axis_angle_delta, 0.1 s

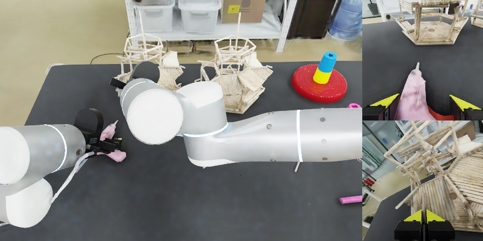R 740 198 115, 81 29 -51, -4 -84 -54, 3. L 627 265 16, 66 -25 -71, -35 -94 1, 65. Camera 94 41 690, 67 2 -74, 0 -100 -2

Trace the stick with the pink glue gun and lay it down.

right position: 0.0 0.0 0.0; gripper: 0.0
left position: -0.1 0.2 0.7; rotation: 0.44 0.04 -0.90 1.1; gripper: 2.4
